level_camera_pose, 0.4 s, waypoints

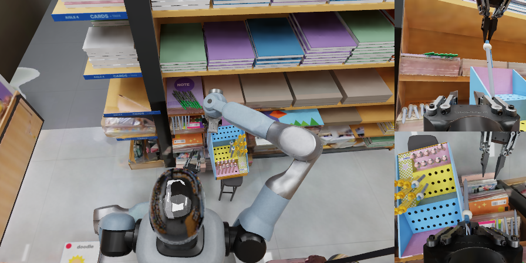R 72 996 683, -1 96 29, -100 -3 6, 9. L 1 1124 623, 24 -16 96, 97 -2 -24, 31. Camera 1286, 0 83 55, 100 0 0
R518749421499596529400497506009 L500781406524484596597498476031

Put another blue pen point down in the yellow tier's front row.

R543762416489582556402500481000 L494789433511515598599495489018
